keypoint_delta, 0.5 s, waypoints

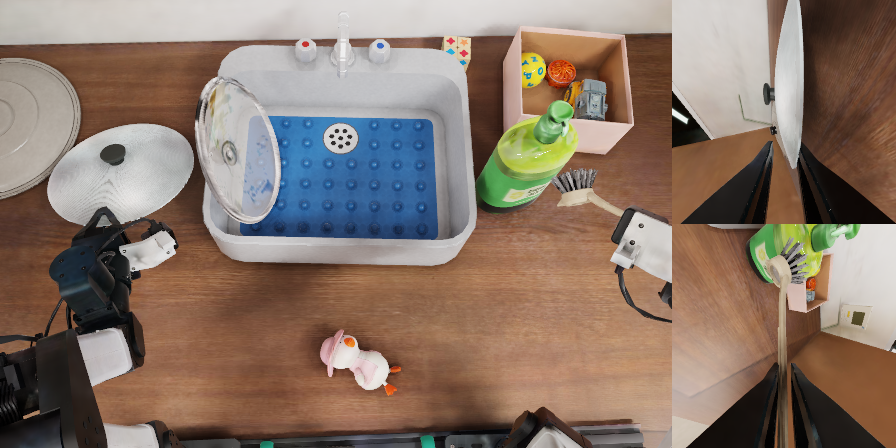R 404 605 216, 20 75 63, 25 -66 71, 14. L -350 803 315, -28 36 89, 7 93 -35, 24. Camera 894, 1 93 36, 100 -1 0

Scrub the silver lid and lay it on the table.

R497499498502487516495504496 L500511483497547463497540490
